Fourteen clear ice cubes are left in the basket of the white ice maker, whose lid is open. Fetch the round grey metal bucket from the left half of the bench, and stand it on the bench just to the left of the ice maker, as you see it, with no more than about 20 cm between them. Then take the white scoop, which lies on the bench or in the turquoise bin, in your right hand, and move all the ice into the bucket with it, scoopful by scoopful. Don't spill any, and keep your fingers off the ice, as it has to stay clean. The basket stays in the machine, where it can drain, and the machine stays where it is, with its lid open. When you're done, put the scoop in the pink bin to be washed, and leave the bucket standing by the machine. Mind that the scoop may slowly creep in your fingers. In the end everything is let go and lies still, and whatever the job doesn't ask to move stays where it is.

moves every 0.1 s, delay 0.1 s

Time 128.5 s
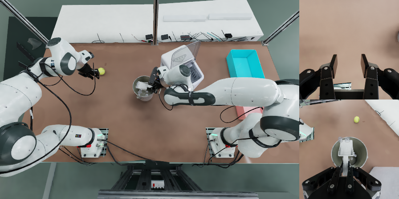C570 R498706347453587514530501595018e613595278 L395695362513599500599487501045e379589248

R484531512497499481490
R484525513495499479490
R483522514495499478490
R484525514496499479490
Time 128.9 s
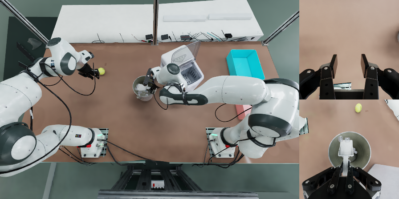C570 R497711347468594510530500595018e606599281 L395695362513599500599487501045e379589248

R485530514497499479490
R486534513497499479490
R486536513497499479490
R485536513497499480490
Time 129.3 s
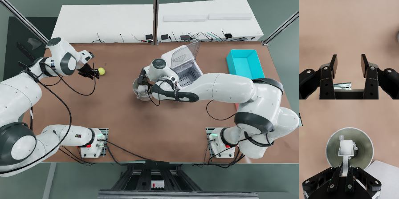C570 R496714348486599504530501595018e598605284 L395695362513599500599487501045e379589248

R484535514498499481490
R486531513499499485490
R487529512499498485490
R490526510499498484490
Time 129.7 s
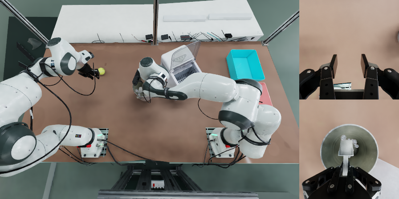C570 R493719349501600499530501595018e588613288 L395695362513599500599487501045e379589248

R495522508499498484490
R498520507499498486490
R501519506500498488490
R504518505500498489490
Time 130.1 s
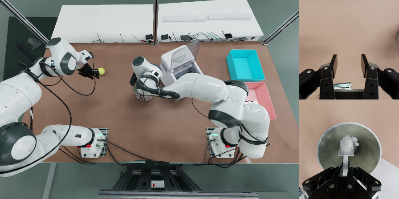C570 R493721349513599496530500595018e582621290 L395695362513599500599487501045e379589248

R502518505500498491490
R500517505501498493490
R498518505501498494490
R498518505501498495490
